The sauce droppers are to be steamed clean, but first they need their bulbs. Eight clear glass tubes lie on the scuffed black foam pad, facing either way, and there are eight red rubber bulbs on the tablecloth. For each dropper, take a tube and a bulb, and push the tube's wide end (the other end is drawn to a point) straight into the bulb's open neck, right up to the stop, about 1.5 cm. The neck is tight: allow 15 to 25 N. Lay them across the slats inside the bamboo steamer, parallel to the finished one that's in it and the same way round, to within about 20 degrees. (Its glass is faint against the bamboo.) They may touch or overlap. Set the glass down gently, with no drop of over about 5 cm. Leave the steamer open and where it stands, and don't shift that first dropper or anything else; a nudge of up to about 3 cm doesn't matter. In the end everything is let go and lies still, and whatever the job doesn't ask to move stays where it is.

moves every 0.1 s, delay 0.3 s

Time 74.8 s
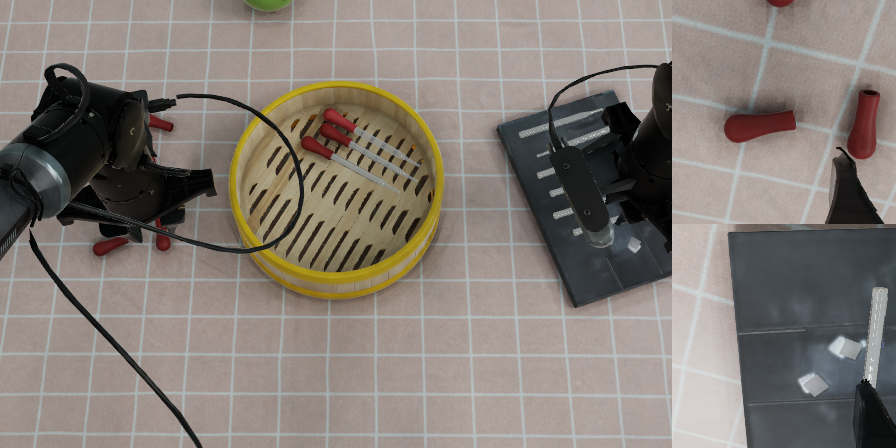C569 R565704327501600499470501595019 L451707326500600497598500518028

R500511501 L501514501
R500506501 L501509501
R500504501 L501506500
R500504501 L501504500
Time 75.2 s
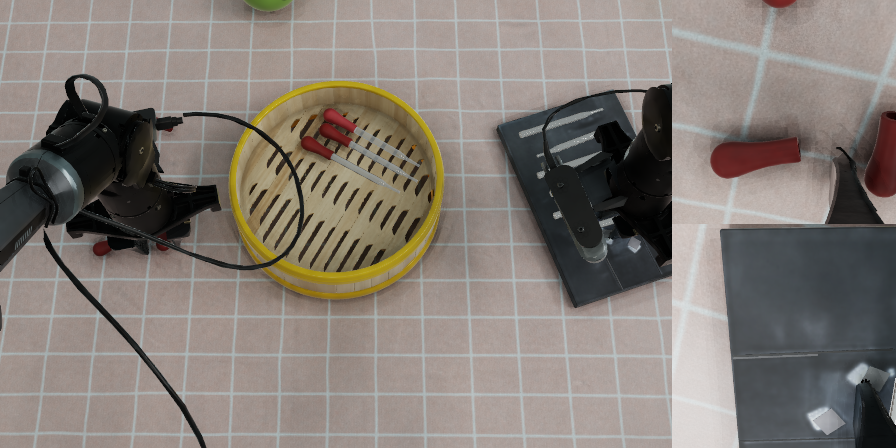C569 R566711326501600499469501595019 L451714325500600496598501518028

R500504501 L501504500
R500504501 L501504500
R500503501500499500481 L501503500500500500471
R500503501500499500481 L501502499500500500471
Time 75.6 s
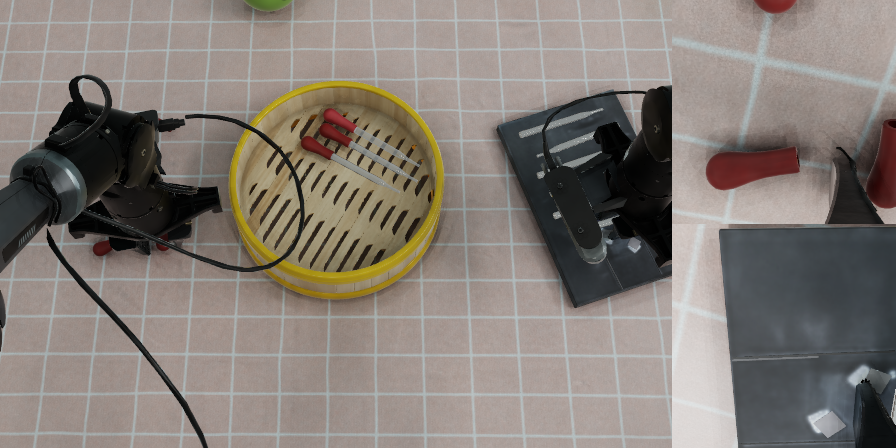C569 R566711326501600499469501595019 L451715325500600496599501517028

R501503498499499500494 L500502498500500500486
R501501496498499499495 L500502498500500500490
R501501495498499499495 L500502498500500500490
R501501495498500499495 L500502498500500500490
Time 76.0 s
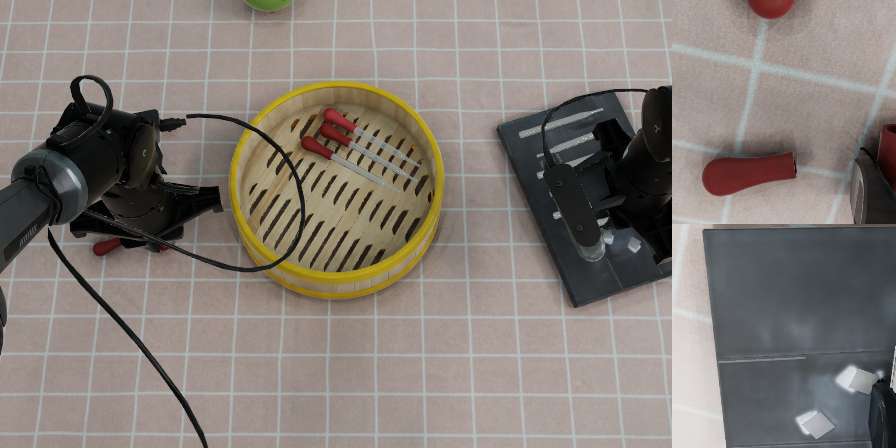C569 R565711328500600502469499595005 L451715326500600497599500517010

R501491496 L500493498
R501482496 L500484498
R501483497 L500485498
R501484499 L500486500
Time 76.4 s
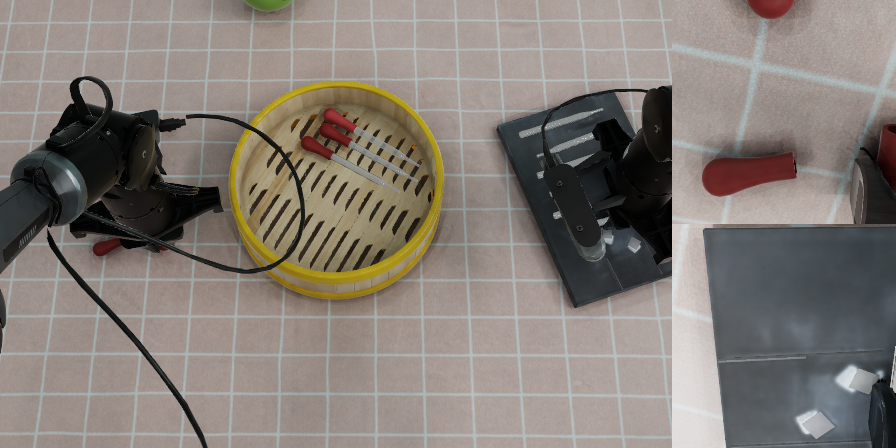C569 R565711328500600502468499595005 L451715326500600497599500517010

R500488501 L501488503
R500490502 L502489504
R500490502 L502489505
R500490502 L502489505
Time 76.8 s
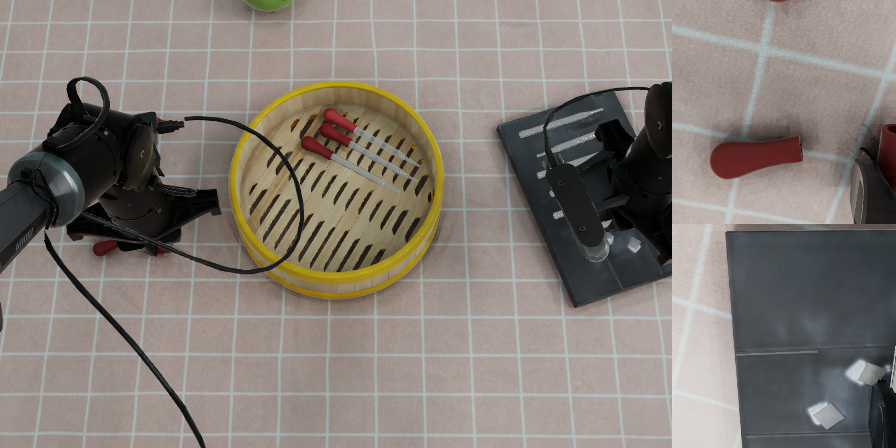C569 R565709326501600499468501595005 L451714324500600496599501517010

R500492502 L502492504
R500496501 L501495502
L500498501
hold
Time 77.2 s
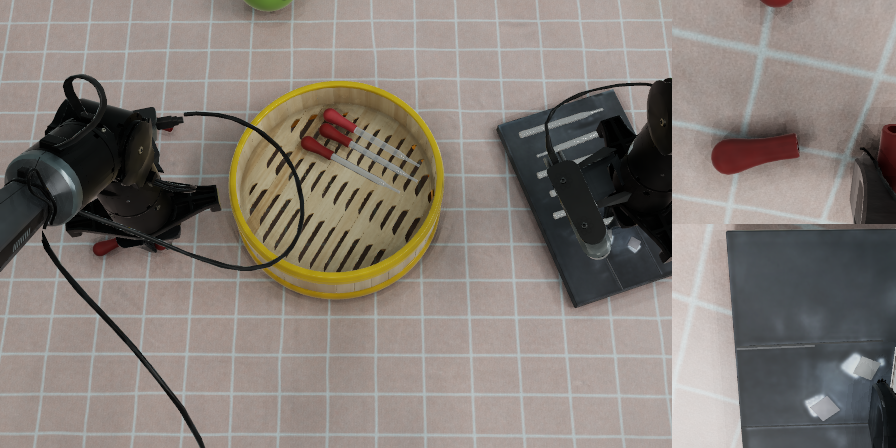C569 R565708326500600500468500595005 L451712325500600497599500517010

hold
hold
R500491500503499501495 L501489501503500499490
R499483501506499501495 L502477501507501498490
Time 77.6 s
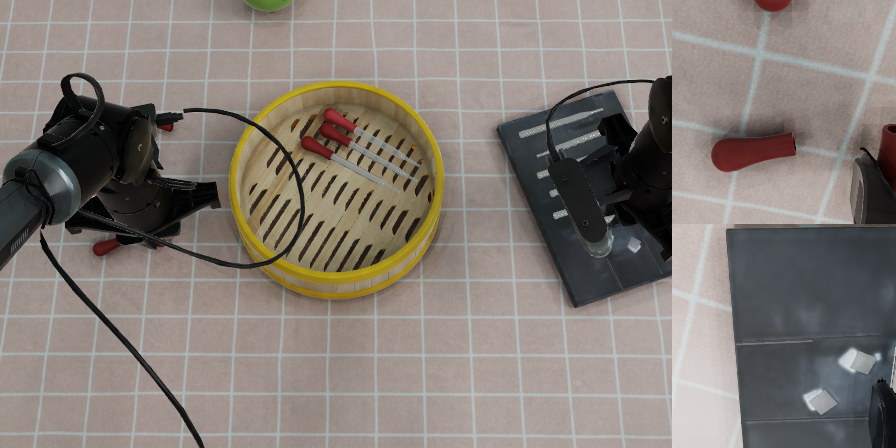C569 R566707327501600500469500595005 L451712326500600497599500517010

R494470499511502505495 L508460501512493491490
R489463497514506508495 L513450499515486486490
R481458494516513516495 L519445497514473476490
R475457494517519523495 L524443497512463468490
R470458494516523529495 L527444499507457462490
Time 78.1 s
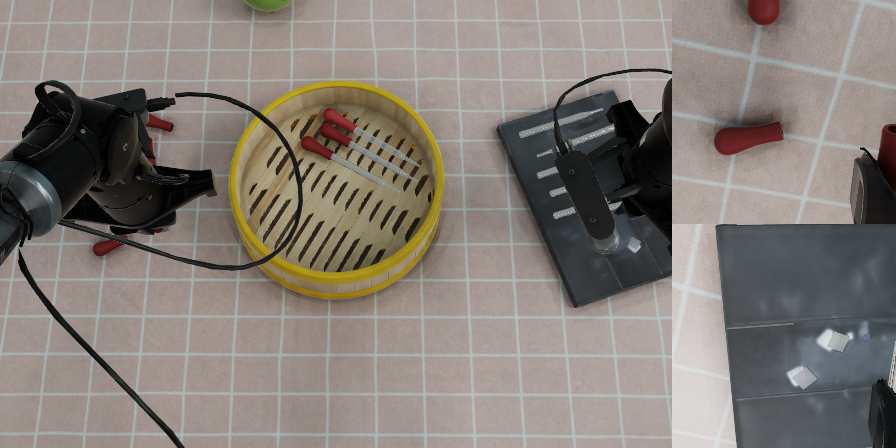C569 R565699328499599510469490595005 L453702327505600508598494518010

R468460496515525532495 L528446501504455458490
R467462497513526535495 L529448501498456455490
R466462498511526537495 L529449502495457453490
R465462499508525538495 L528449503490459451490
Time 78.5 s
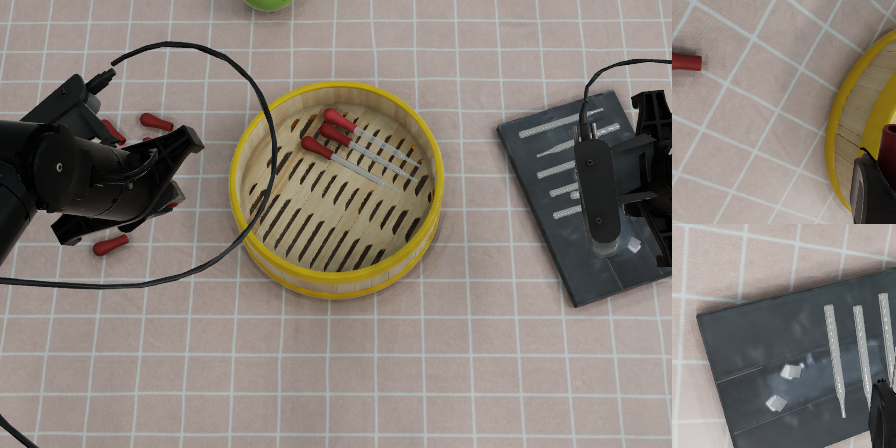C569 R557684325479593530493468594005 L461682326530591529577459549010

R465462499506523539495 L527449504487461449490
R464462498502521540495 L528449504482465448490
R463462497500518541495 L528448504480468447490
R462461497496515541495 L528447504476472447490
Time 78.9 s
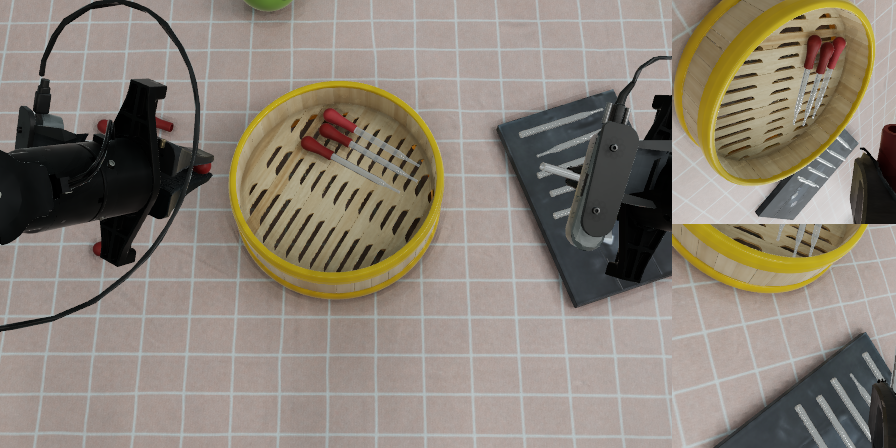C569 R546670323456575549532462587005 L470663326554571545519437576010

R462461497494513541495 L530445503474476447490
R460460497492509539495 L533442503472482447490
R460460496490506537495 L534437503472486448490
R459459496491501530495 L537433503475493453490
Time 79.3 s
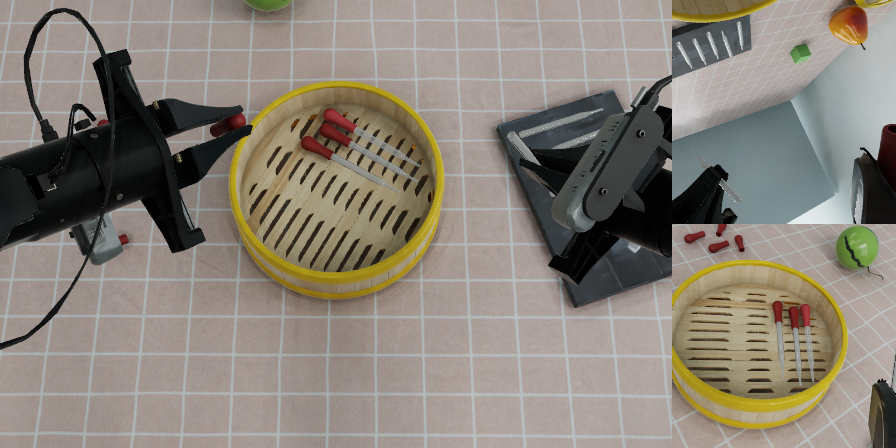C569 R533656321437551558559484579005 L480646327571545555460462583010

R458458497493497525495 L540433504477498458490
R461459501498494516495 L542441504487504471490
R465463504501493510495 L542448503496507482490
R475473507502496505495 L533475501498506492490
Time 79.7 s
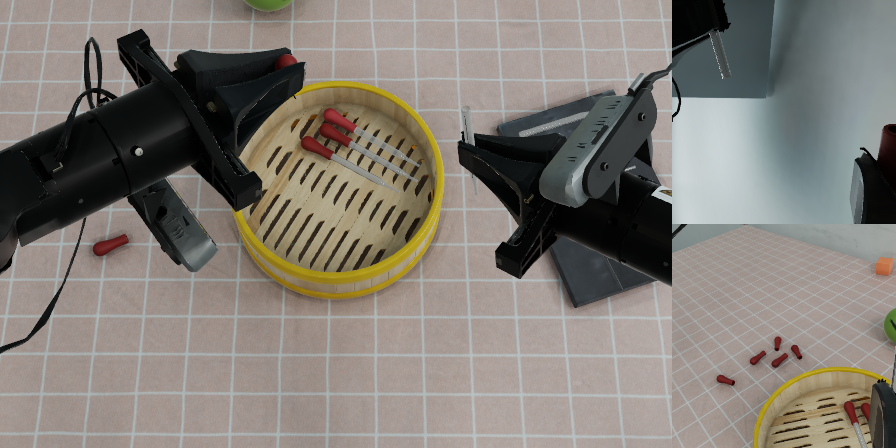C569 R519642318422529556561515578005 L492625327581518555442512581010

R483480509502498503495 L525498499497505497490
R492489508 L514509502495502499490
R497497508 L507508505496500500490
R499502507 L502505506497499499490
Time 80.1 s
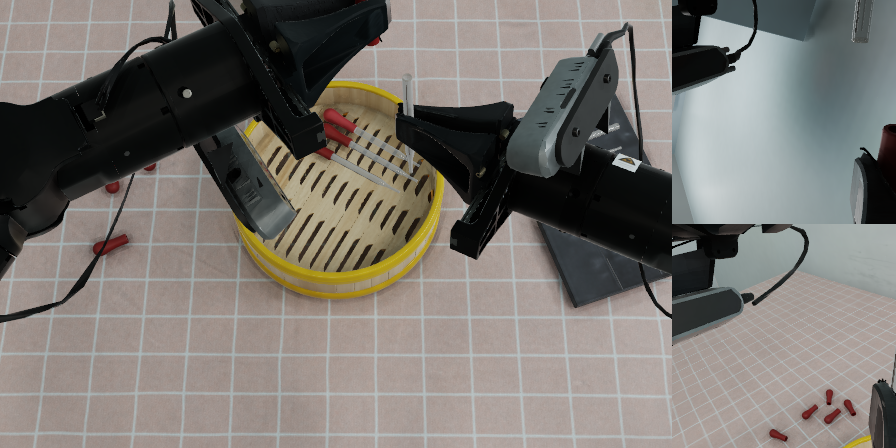C569 R508629317415519549552520583005 L505610326588504548453526585010

R499504507 L501504506498498499490
R499504507 L502504506
R499503506 L501504506
R500502505 L501504505
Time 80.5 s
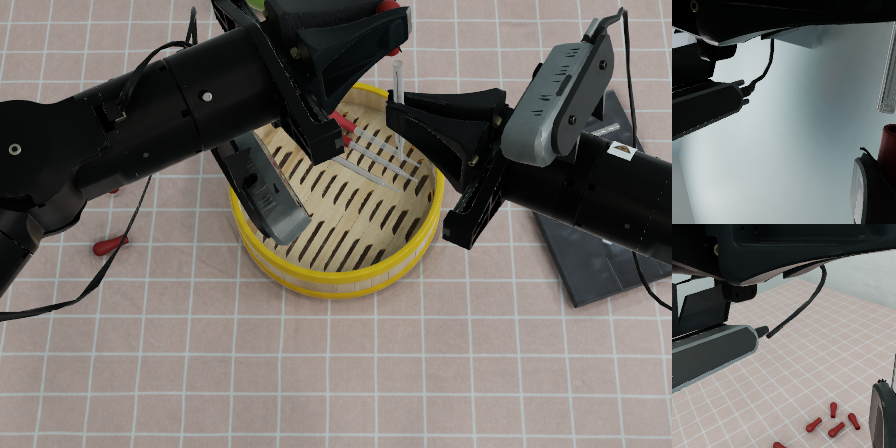C569 R507627318414517548551519584005 L507611325589504546455528585010

R500501503 L501503503
L500502502
hold
hold
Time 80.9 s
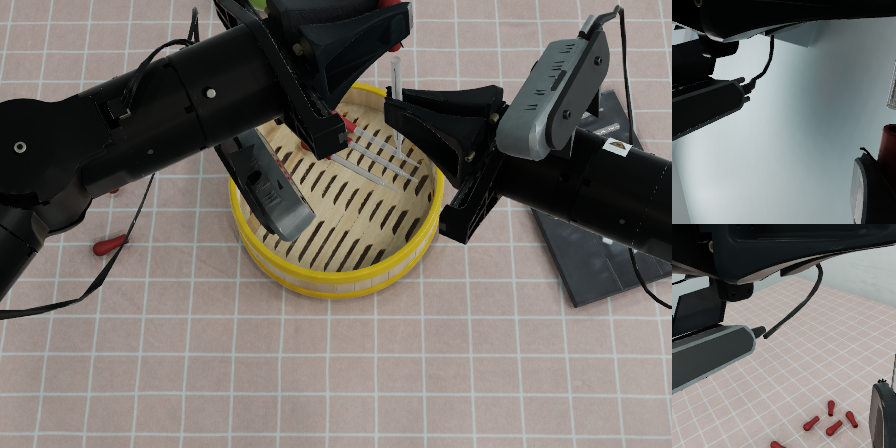C569 R507628319415518549552520583005 L508611326588504547454528584010

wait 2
L501503498
L502504495
L502506495
L500504495
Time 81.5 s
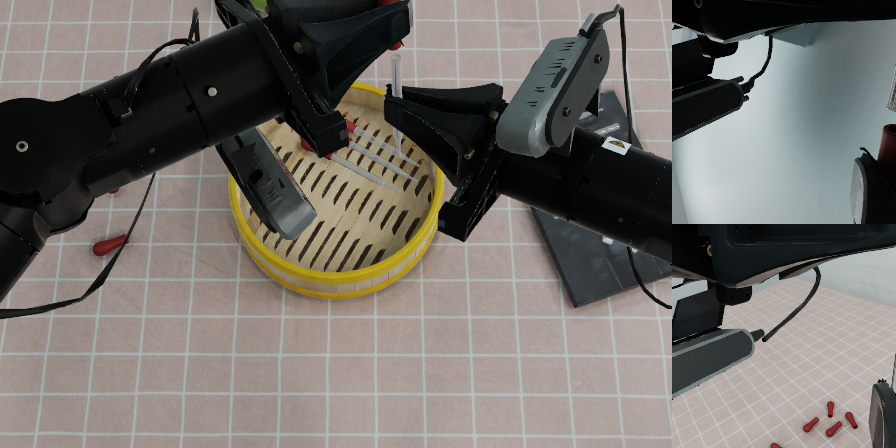C569 R507628320415518549552521583005 L508612326588504547454529584010

L499502496
L499502495
L499502495
L499501495
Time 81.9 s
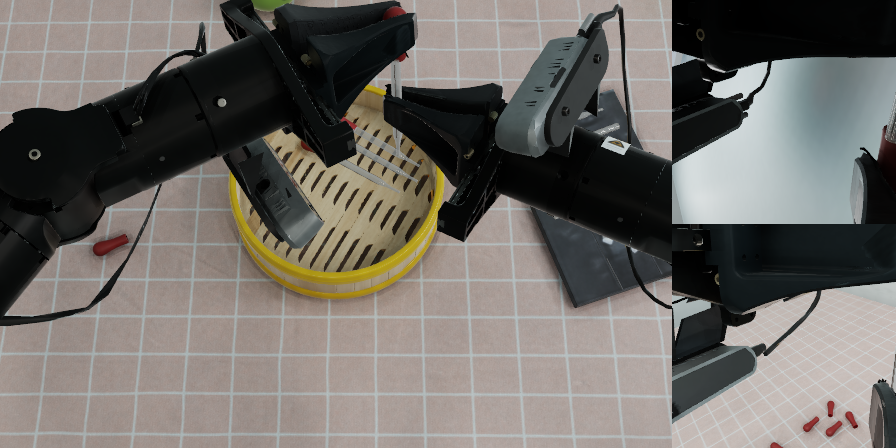C569 R507628320415518549552521583005 L508614326588505547453530583010

L500501495
L500501496
L500501496
L500501495
